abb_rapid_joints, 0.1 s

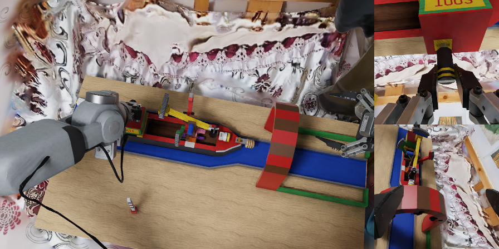R joints 70 4 -97 106 54 -3 -49, 492 -212 470, 47 73 -50, 86 -26 43, 91. L joints -53 -44 104 -101 46 -20 33, 606 212 266, 56 -11 -82, 17 99 -1, 19. Camera 106 59 1290, 40 1 -92, 3 -100 0
T_ROB_R: MoveAbsJ [69.9,4.5,-97.4,105.9,53.7,-3.2,-49.0], vmax, fine, tool0;
T_ROB_R: g_MoveTo 90.8;
T_ROB_L: MoveAbsJ [-52.8,-43.9,103.7,-100.6,45.7,-20.3,32.7], vmax, fine, tool0;
T_ROB_L: g_MoveTo 18.9;

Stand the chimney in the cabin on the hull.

T_ROB_R: g_MoveTo 91.2;
T_ROB_L: MoveAbsJ [-52.2,-44.2,103.8,-100.3,45.9,-20.1,32.5], vmax, fine, tool0;
T_ROB_L: g_MoveTo 0.0;
